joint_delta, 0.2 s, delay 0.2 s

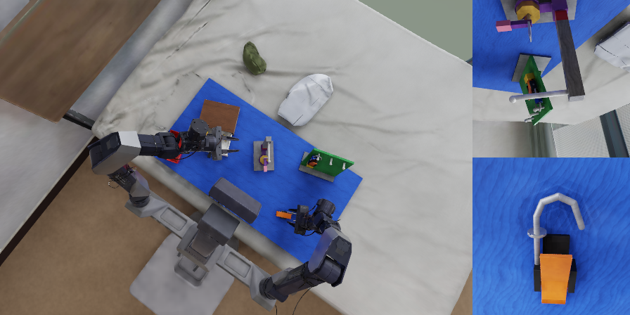R joints 1 100 -52 24 21 64, 258 -263 108, -15 40 -90, -91 -41 -3, 48. L joints -35 77 -50 -17 -10 -150, 358 98 334, 55 -69 -47, 82 57 11, 35. Camera 208 -14 1204, 13 9 -99, 55 -83 -1

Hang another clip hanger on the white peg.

R497509504505503507501 L500500500500500500501
